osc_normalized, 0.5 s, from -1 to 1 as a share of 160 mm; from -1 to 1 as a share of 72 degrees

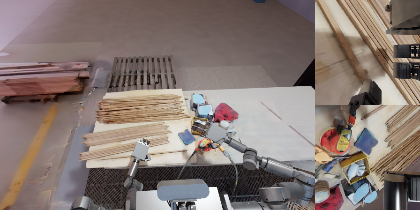R 483 -259 257, 38 12 -92, -82 -42 -39, 124, tips -60 -28 152, -102 -168 146, -78 -189 142, -5 -90 64. L 508 163 44, 22 1 -98, 97 6 22, 33, tips -58 87 125, -60 124 119, -38 151 127, -11 105 32. Camera -105 78 1239, 67 -3 -74, -5 -100 -1

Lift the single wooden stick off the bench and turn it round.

[-0.001, 0.003, 0.000, 0.001, 0.001, 0.000, -1.00, 0.000, 0.000, 0.000, 0.000, 0.000, 0.000, 0.000, 0.000, 0.000, 0.000, 0.000, 0.000, -0.030, 0.033, -0.054, 0.001, 0.003, -0.003, 0.46, 0.000, 0.000, 0.000, 0.000, 0.000, 0.000, 0.000, 0.000, 0.000, 0.000, 0.000, 0.000]
